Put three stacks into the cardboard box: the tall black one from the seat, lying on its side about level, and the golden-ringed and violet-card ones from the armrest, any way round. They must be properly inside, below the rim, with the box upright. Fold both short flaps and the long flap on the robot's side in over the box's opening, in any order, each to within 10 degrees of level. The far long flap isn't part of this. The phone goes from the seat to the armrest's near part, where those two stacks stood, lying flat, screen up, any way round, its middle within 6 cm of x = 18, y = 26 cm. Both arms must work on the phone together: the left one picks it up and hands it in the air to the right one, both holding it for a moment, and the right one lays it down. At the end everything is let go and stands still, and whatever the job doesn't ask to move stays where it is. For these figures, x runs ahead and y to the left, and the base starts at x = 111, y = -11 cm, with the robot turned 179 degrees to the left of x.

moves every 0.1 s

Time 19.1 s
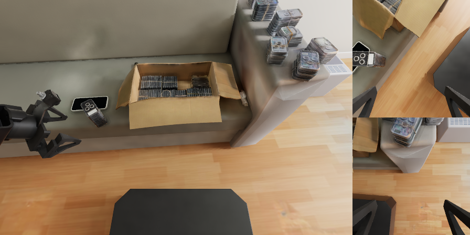C559 R617572310496587549600500508099e639547213 L422606303540585534564501423099e376567214

B518508498
B519508498
B519508498
B519508498
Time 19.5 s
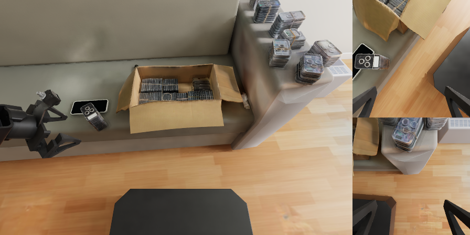C559 R618572314496587549600500508099e640548217 L423606307540585534564501423099e377568218

B519508498
B518508497
B518508497
B518508498
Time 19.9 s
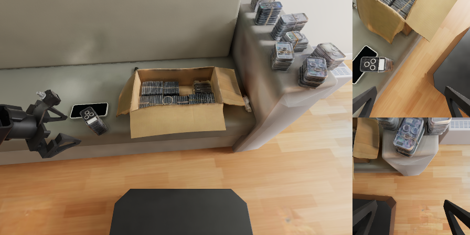C559 R620571309496587549600500508099e642546212 L425605301540585534564501423099e379566213

B518509498
B519509498
B519509498
B519508498
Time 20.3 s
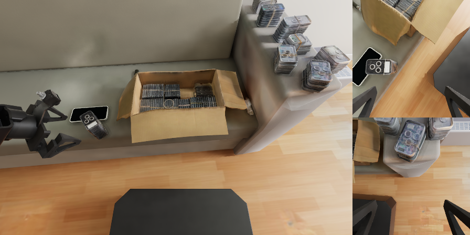C559 R618569313495587549600500509099e642544216 L423603303539585535565501424099e379564214

B519508498
B518508498
B518508498
B518508498
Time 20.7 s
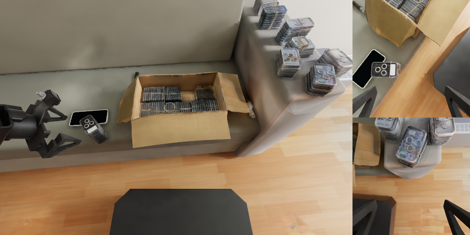C560 R619573309496587549600500507099e641548211 L424607301540585534564501423099e378568213

B519508498
B519508498
B519508498
B519508498
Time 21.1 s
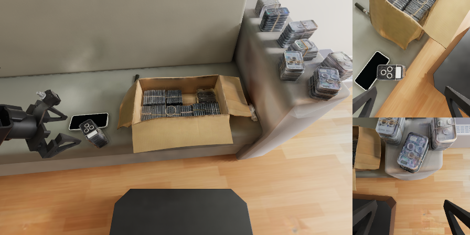C559 R620568311496587549600500508099e643544214 L425602303540585534564501423099e380564214

B518508498
B518508498
B518508498
B518508498
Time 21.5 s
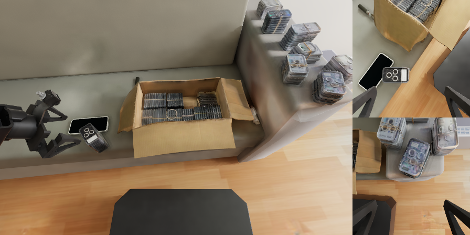C559 R621571312496587549600500509099e644547215 L426605302540585535565501424099e381567213

B519508498
B519509498
B519509498
B519509498
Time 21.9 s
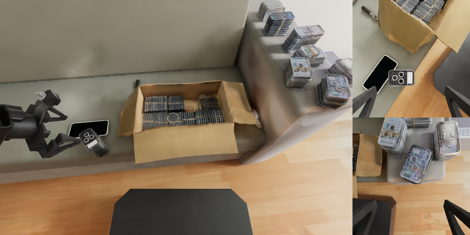C559 R620567315495587549600500509099e644542218 L425601305539585535565501424099e381562216

B518508498
B518508498
B518508498
B518508498
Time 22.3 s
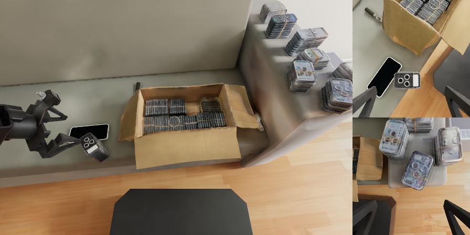C559 R616570313496587549600500508099e638546216 L421604305540585534564501423099e375566217

B519508498
B519508498
B519508498
B519508498
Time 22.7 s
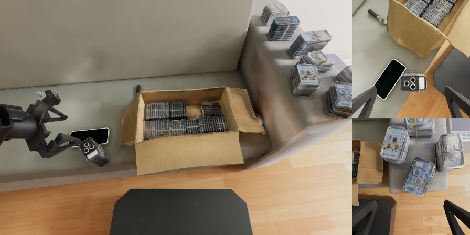C561 R617578313495587549600500510099e642553216 L422611301539585535566501425099e379573211

B518508498
B518508498
B518508498
B518508498
